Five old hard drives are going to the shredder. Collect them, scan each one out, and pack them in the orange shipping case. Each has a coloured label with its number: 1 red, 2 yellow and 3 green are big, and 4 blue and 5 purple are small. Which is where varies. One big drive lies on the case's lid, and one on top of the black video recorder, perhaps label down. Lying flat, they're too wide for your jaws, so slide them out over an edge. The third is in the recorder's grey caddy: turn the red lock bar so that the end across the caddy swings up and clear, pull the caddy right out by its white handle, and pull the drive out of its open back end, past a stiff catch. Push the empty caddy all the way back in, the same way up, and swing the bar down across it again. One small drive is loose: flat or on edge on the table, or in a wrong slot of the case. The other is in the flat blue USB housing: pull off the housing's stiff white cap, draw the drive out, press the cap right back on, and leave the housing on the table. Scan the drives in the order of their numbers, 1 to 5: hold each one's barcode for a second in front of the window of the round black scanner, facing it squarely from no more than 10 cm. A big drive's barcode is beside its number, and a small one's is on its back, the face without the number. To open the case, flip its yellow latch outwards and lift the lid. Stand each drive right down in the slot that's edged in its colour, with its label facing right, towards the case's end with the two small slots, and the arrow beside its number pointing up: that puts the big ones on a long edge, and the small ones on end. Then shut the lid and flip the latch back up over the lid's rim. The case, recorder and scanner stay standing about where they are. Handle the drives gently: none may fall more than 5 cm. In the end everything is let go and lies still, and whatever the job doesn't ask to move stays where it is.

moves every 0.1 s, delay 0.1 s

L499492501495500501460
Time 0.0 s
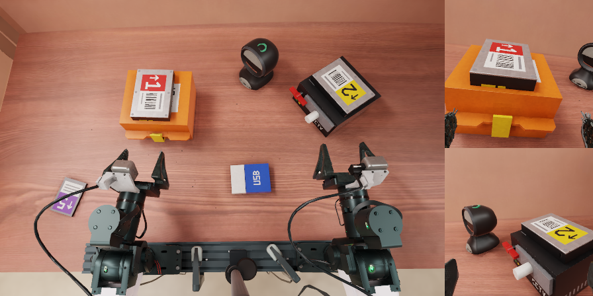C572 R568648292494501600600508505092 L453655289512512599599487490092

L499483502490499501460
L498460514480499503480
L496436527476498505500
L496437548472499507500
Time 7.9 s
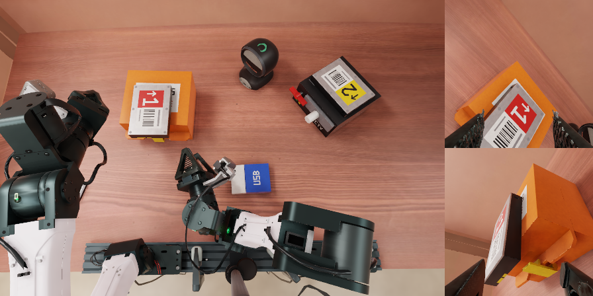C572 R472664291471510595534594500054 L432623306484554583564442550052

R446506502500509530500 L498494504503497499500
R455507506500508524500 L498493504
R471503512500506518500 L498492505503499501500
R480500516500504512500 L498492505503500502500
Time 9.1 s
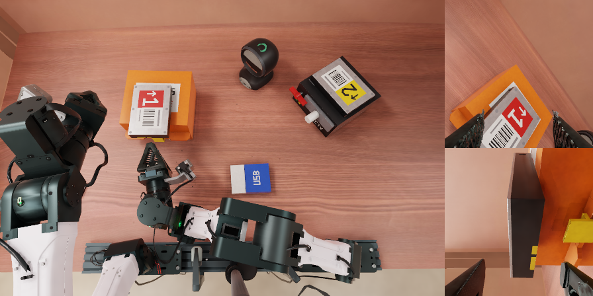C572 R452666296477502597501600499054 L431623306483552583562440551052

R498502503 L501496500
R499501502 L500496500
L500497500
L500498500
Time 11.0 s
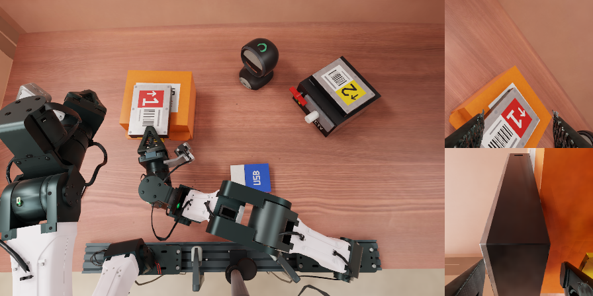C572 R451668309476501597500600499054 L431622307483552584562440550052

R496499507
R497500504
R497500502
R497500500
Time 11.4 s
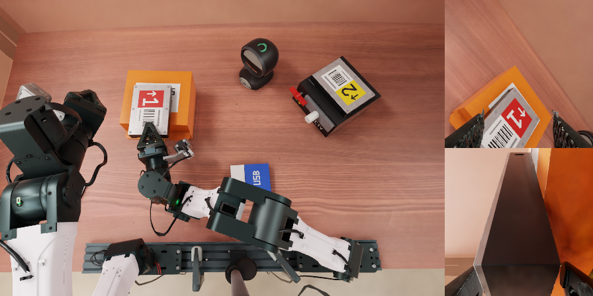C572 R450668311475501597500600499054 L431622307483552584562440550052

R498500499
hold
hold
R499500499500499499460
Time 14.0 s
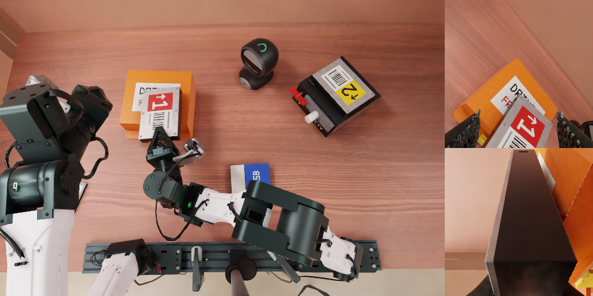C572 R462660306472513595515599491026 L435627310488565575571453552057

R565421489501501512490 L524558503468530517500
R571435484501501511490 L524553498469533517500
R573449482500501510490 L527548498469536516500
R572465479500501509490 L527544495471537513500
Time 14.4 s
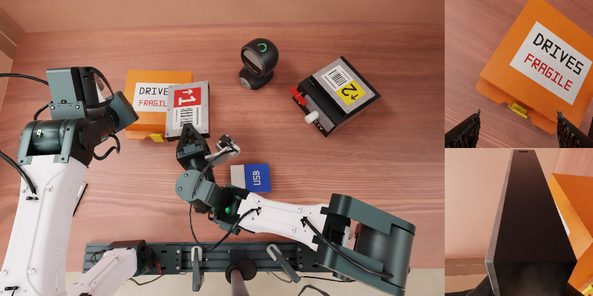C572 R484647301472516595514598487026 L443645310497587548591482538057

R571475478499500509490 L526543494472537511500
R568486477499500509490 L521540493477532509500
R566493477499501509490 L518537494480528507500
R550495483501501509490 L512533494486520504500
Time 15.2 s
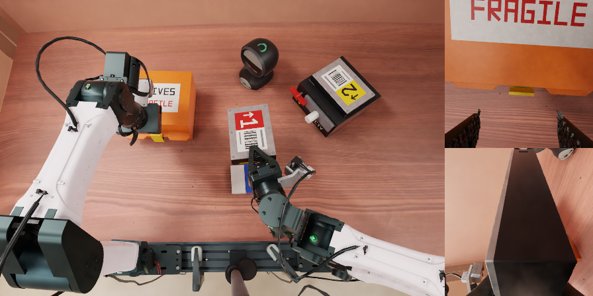C572 R516652290470524592513597479026 L452662310500598522600500499057

R505481501504502506490 L502521489493502500500
R505481501504502506490 L502518489494502500500
R505480502505503507490 L502517489494502500500
R504484502504503505490 L502516489493501500500
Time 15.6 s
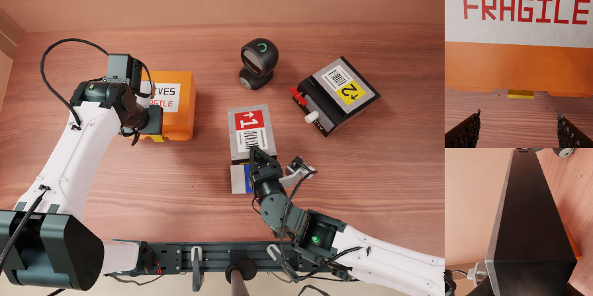C572 R516650290469522592510597480026 L452663310500598521600501498057

R504490502503503503490 L502516489493501500500
R504493502502503501490 L502513491494501500500
R502495501 L502509493496501500500
R501496501 L501504496
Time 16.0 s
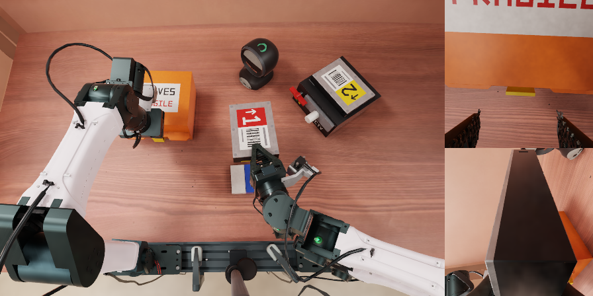C572 R517648290471520593508598481026 L452667308500599517600501497057

R500497501 L501502497
R499498500
R498498500
R498498500
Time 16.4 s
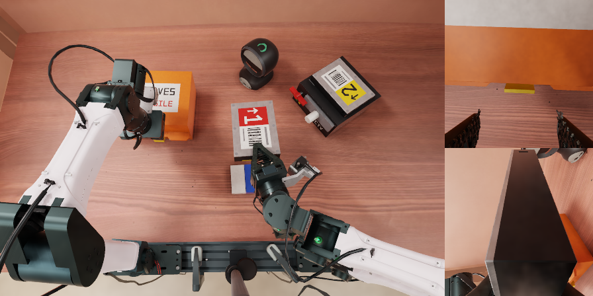C572 R518647290471519594507598482026 L452667308500599516600501497057

R498498500
R498498500
R498498500
R498498500
R499498500
hold
R499498500
R499498500
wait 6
L497502501501499500500
L495504501
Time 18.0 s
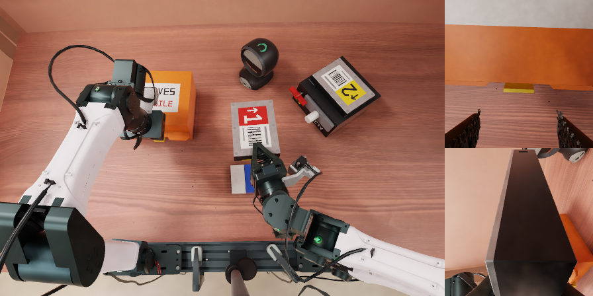C572 R518647290471519594507598482026 L452667307500599515600501497057

L495512503502499499500
L496516505503499499500
L496514503
L496513503
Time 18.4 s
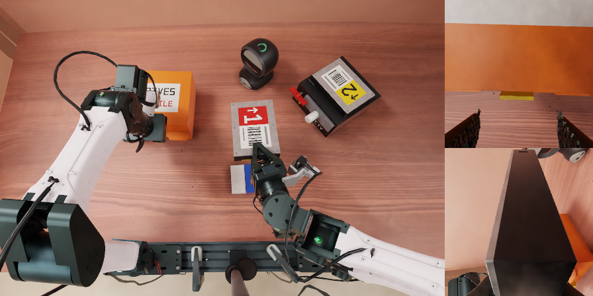C572 R518647290471519594507598482026 L452672307501599516600500496057

L496511505
L495511505
L495510504
L495508504
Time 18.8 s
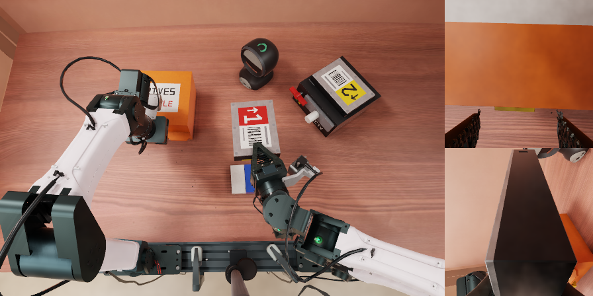C572 R518647290471519594507598482026 L453676308501599516600500496057

L497507504501500499500
L498507505
L499507505
L498505504
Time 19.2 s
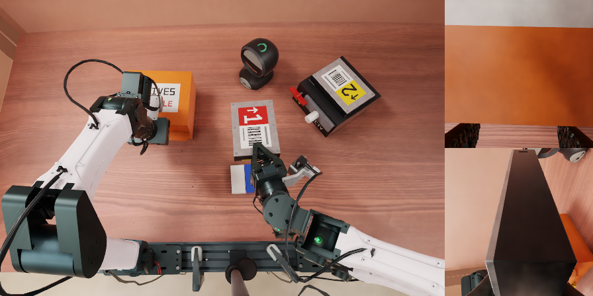C572 R518647290471519594507598482026 L453679308502599516600499496057

L497502503
L497500504
L497500504
L497500504
L497500504
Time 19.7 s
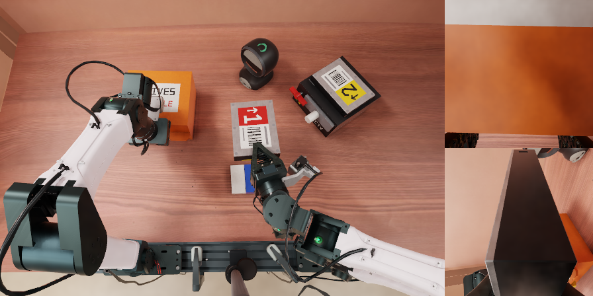C572 R517647290471519594507598482026 L453679308502599516600499496057

L497500502
L497500501
L498500501
hold
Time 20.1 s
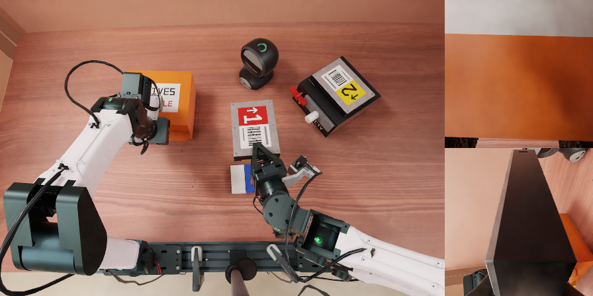C572 R517647290471519594507598482026 L453679309502599517600499496057

hold
hold
L500500500500500500467
L500500500500500500467
L500500500500500500484
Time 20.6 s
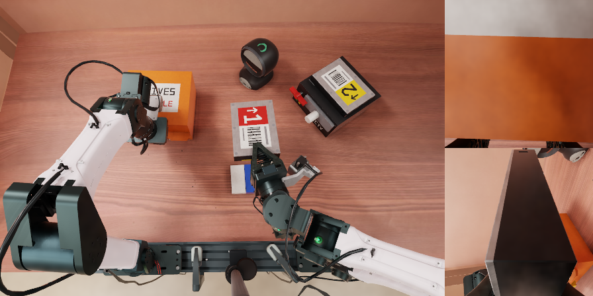C572 R517647290471519594507598482026 L452679309501599517600499496030

L501500500500501500495
L501500500500501500495
L501500500500501500495
L501497499506501500505
L501495498512501500500
L502497495522501499500
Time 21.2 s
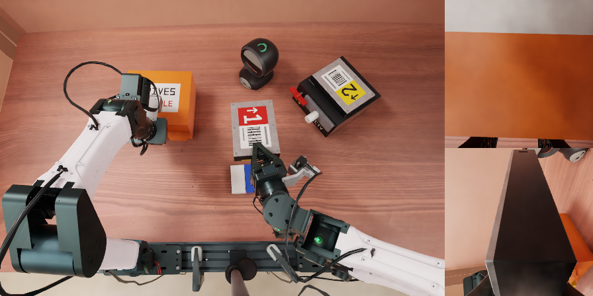C572 R517647290471519594507598482026 L452679308502598522600499496030

L503498493528501499500
L503500491531501499500
L502502491532500499500
L502503491532500499500
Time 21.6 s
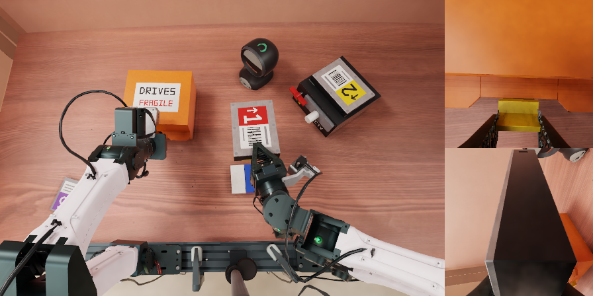C572 R517647290471519594507598482026 L452681306503583556600499496030

L502504491531500499500
L501506492522500499500
L499507493514499500500
L500505495506499500500
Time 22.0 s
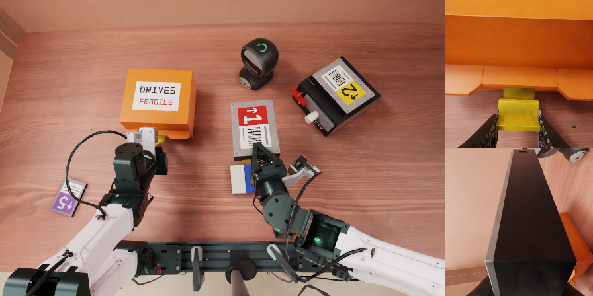C572 R517647290471519594507598482026 L452683304504561579600499496030

L500503496
L501504497499500500540
L503505497499500500540
L503507498499500500540
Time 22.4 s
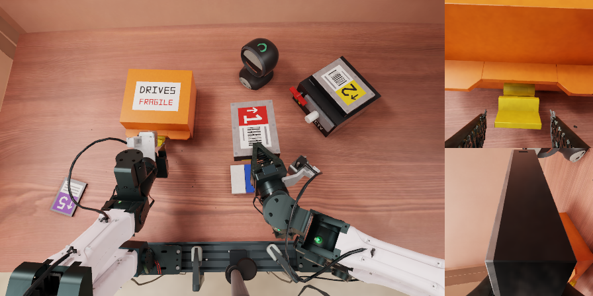C572 R517647290471519594507598482026 L452685303504561579600499496068

L503507501500500500523
L503509500499500500513
L503510499
L501507500
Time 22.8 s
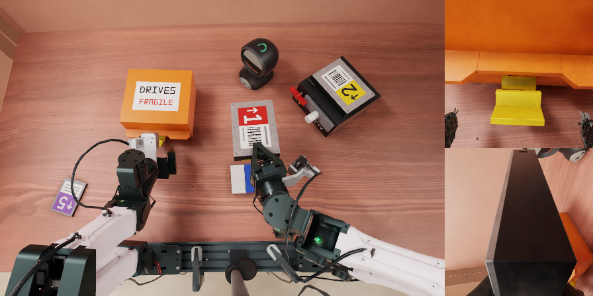C572 R517647290471519594507598482026 L452688303504561579600499496091

L500505500499499500500
hold
hold
L500498501
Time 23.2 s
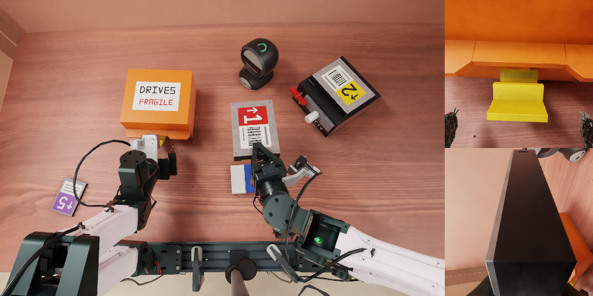C572 R517647290471519594507598482026 L452689303504562578600499496091

L500498501
L500498501
L500498501
L500498501
L501498501
L501498501
L500498501
L500498501
L500498502
L500498502
L499498502
L499498502
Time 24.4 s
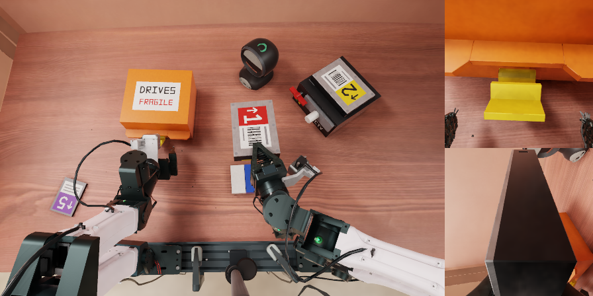C572 R517647290471519594507598482026 L452689303504562578600499496091

L500498502
L500498501
L500498501
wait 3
L499494509502500500500
L498488518504500500500
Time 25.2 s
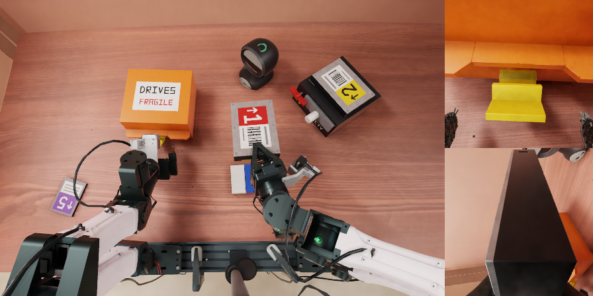C572 R517647290471519594507598482026 L452689303504562579600499496091

L497490523
L498497522500501500500
L497488518
L496471517501501500500
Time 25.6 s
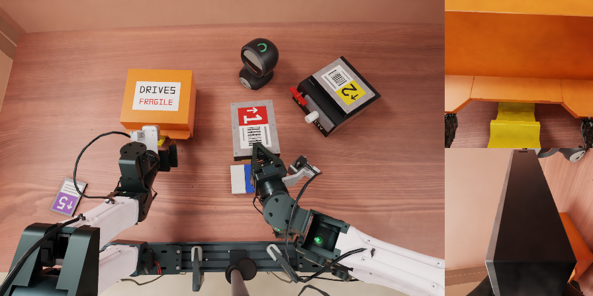C572 R517647290471519594507598482026 L452687308503563578600499496091

L497449518506501500500
L498434520509501500500
L498427526510501500500
L499426530510501499500
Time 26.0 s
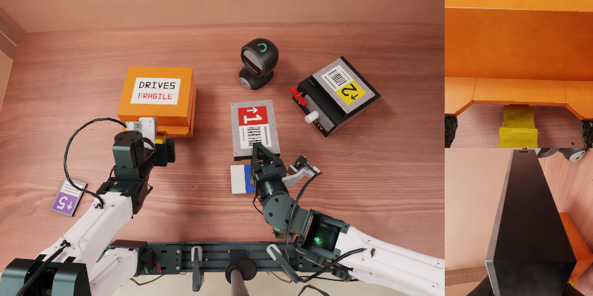C572 R517647290471519594507598482026 L452675310503565576600500496091

L499433534508500499500
L499442534505500499500
L499450537503500499500
L499457539
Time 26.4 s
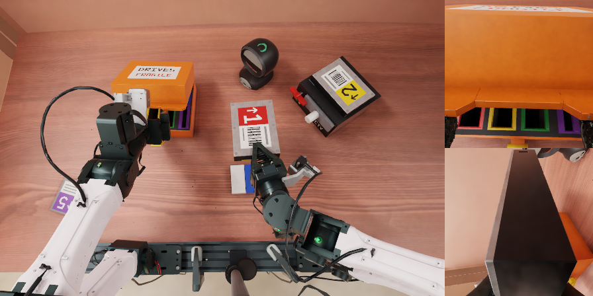C572 R517647290471519594507598482026 L452655320504562579600500496091

L500462543
L500465545
L500472545
L500477544
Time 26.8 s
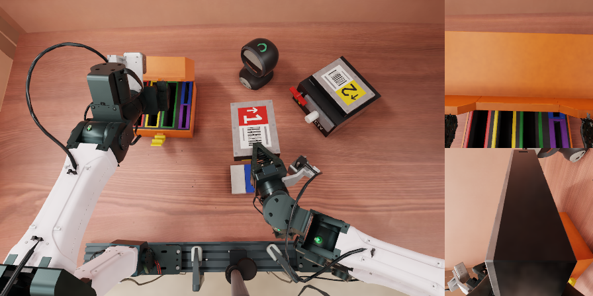C572 R517647290471519594507598482026 L453643334504561579600500496091

L499485535
L500490536
L500493539
L499496537
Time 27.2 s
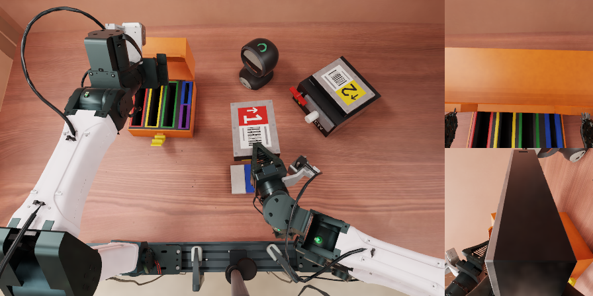C572 R517647290471519594507598482026 L454637347504560580600500496091

L499501533
L499504529
L499505528
L499507524
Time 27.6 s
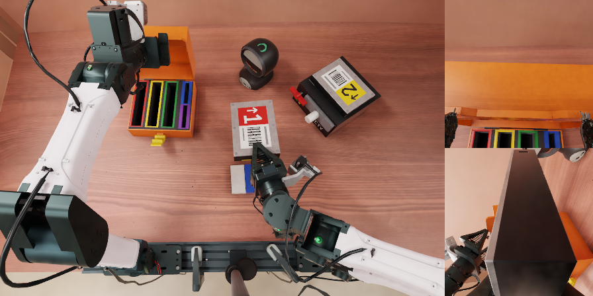C572 R517647290471519594507598482026 L454635356504560580600500496091

L498507520
L498506513
L498509510
L498512510498501500500
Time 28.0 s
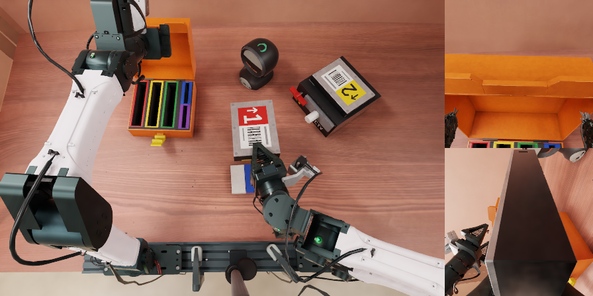C572 R517647290471519594507598482026 L454635360504560580600500496091

L499515511
L499516511
L499514511497501500500
L499512511
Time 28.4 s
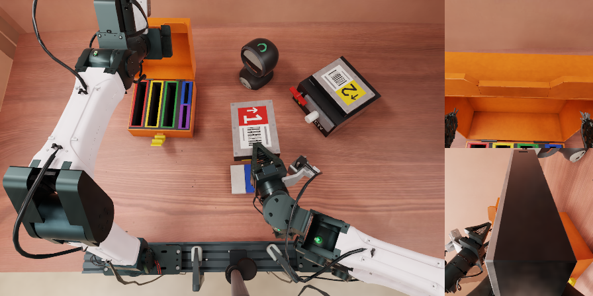C572 R517647290471519594507598482026 L454638362504561579600500496091

L499509509
L499509506
L499508505
L499508505
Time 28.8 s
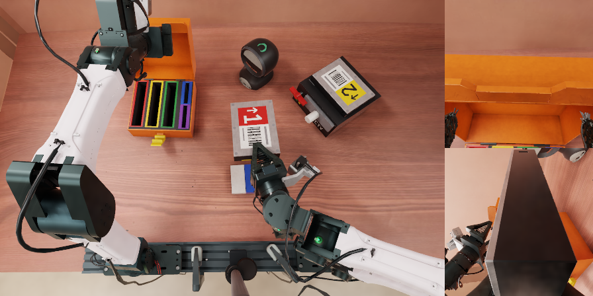C572 R517647290471519594507598482026 L454638363504561579600500496091

L499508505
L499507504
L499504503
hold
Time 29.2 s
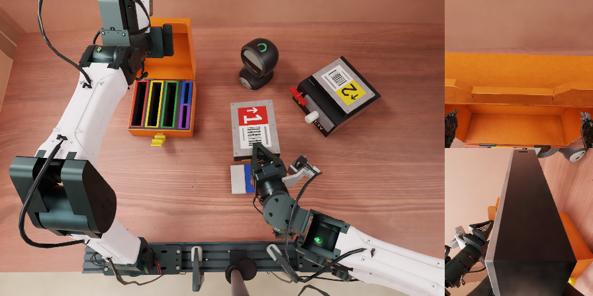C572 R517647290471519594507598482026 L455640364504563578600500495091

hold
hold
hold
hold
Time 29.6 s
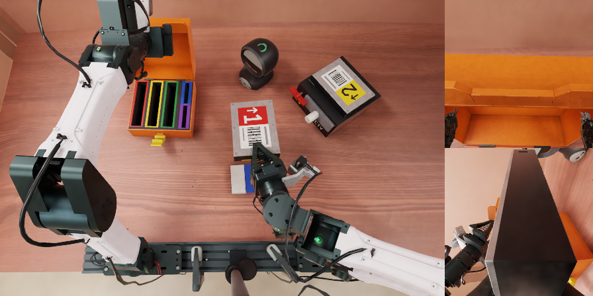C572 R517647290471519594507598482026 L454640364504562578600499495091

hold
hold
R495505502502495496490 L499497491
R490509503504491491490 L499493483499500500500
R481518506506482480490 L502484471498502502481
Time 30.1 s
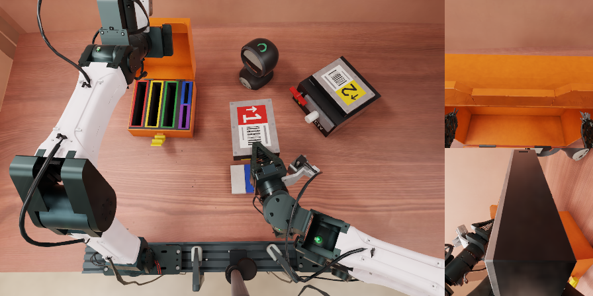C572 R516644291468515594505599486026 L454640364504563578600500495091

R475532507507474468490 L505473461498504503481
R468533510508467462490 L515465461499512509491
R461528511510463460490 L525465465499519515500
R458525513513459462490 L537484469495529521500
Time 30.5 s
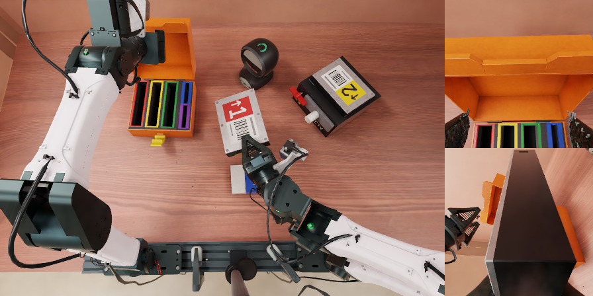C572 R511653297454523586539592496026 L455635352505569572599506487073

R455518516516456466490 L546497471493537525500
R461519515521456469490 L544500468493541527500
R467523511524455472490 L541500467493543528500
R472521510530457475490 L538500466494545527500
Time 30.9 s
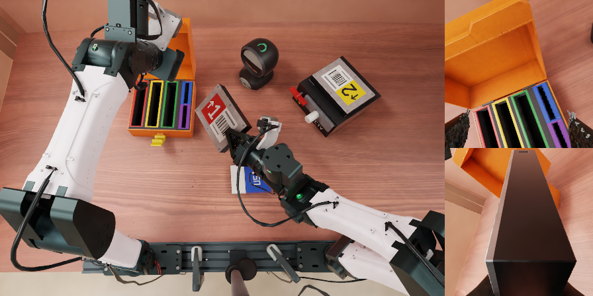C572 R502661306434531569563573528026 L468636342512581558583524449073

R475517511535459479490 L538501465494546526500
R478509510541461483490 L536503462493548524500
R482507509543463486490 L534504461493548523500
R487506506545465487490 L530502461494548520500
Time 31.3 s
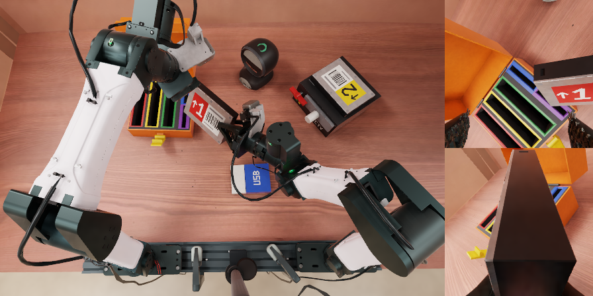C572 R498666314419521554558542570026 L478637329514590541542532415073

R491507503545467489490 L529501460494548519500
R494505501546469491490 L523504466495543515500
R497504500545469493490 L519507473496537512500
R499503496536474494490 L512513484497526508500
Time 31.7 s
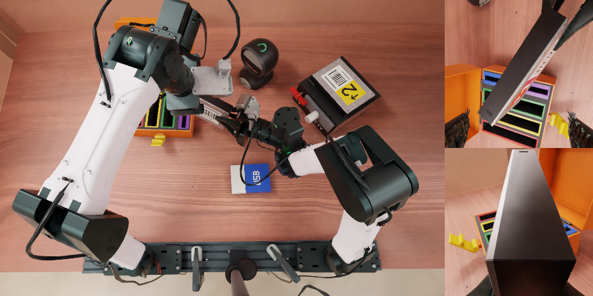C572 R497666322408507538538498593026 L484638317514595527497528404073

R500503493527478496490 L509517491498518505500
R499503489516484498490 L507517494498511503500
R498505488508488499490 L505520493497507502500
R499507489502492499490 L505516492497504501500
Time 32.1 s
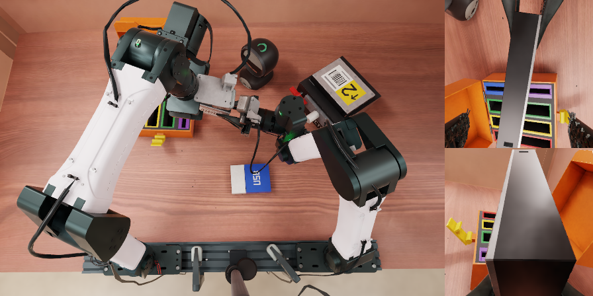C572 R497665323403502525524475594026 L486640318514595527483529406073

R500508492500494499490 L504513491496503501500
R501508494499496499490 L504509491497502500500
R501508495498497499490 L504509491497502500500
R501508496498498500490 L504509491497502500500
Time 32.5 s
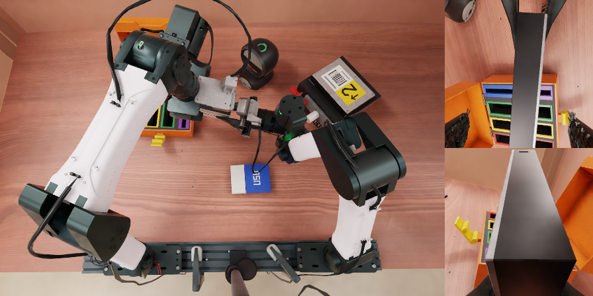C572 R496665321402502521520473594026 L486641318514596526482528406073

R501506497 L504508491497501500500
R501504498 L504504493
R501501499 L503501495
L501500497
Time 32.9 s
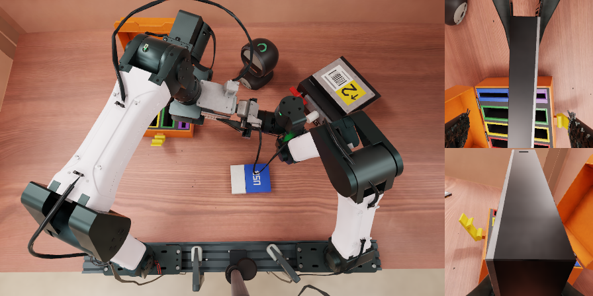C572 R496667321402502520519474595026 L487644316514596523481525405073

L500498498
L500496499
L500496499
L500496500
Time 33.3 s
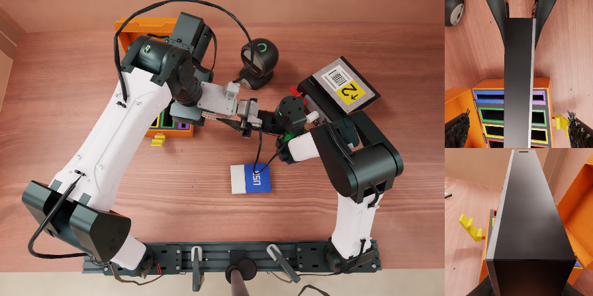C572 R497667321402502520519474595026 L487644316514596522480525405073

L500496500
L500498500
hold
hold
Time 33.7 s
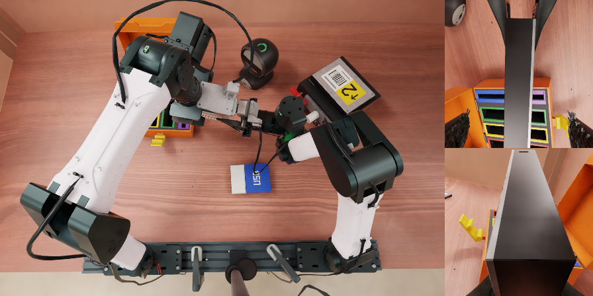C572 R496667321402502520519474595026 L487644315514596523481526405073

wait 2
L497501502
L495503503500501499500
L490511506499501498500
L486518507498502497500
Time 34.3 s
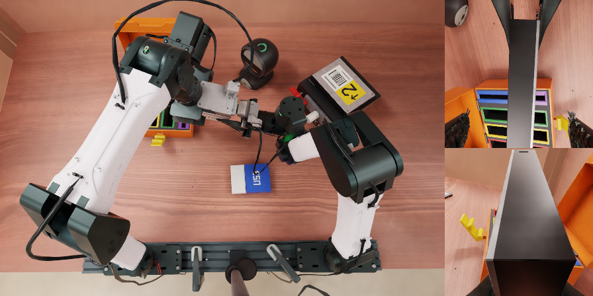C572 R497667321402502520519475595026 L487644316516596524481527406073

L485524508497502498500
L490524506497502499500
L495522504497503500500
L495519503497502501500
